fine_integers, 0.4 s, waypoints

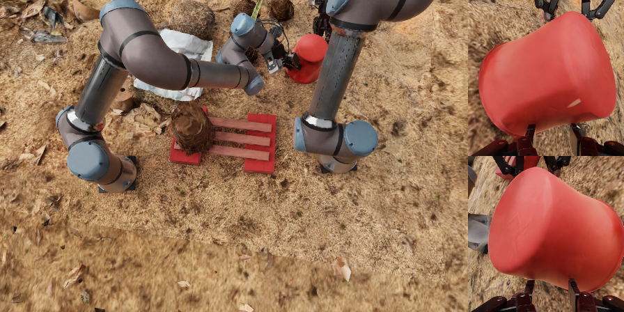R 472 -446 57, -73 6 -68, 65 33 -68, 42. L 371 -309 54, -16 -73 -67, -51 -52 69, 42. Camera -243 -12 978, 27 -2 -96, -9 -100 -1
47175,-44588,5666,-14055,-19164,5426,4170,37150,-30948,5368,21955,-6949,887,4247

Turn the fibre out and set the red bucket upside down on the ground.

48598,-45864,7161,-13958,-19058,5424,4150,35811,-28717,6565,21916,-6944,977,4192
